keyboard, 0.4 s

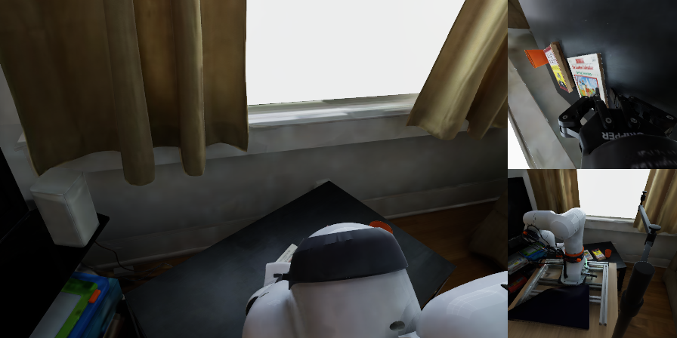R 173 839 540, 37 70 61, -60 68 -42, 31. Camera 863, 3 60 80, 100 -6 0

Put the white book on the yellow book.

> a1 x1
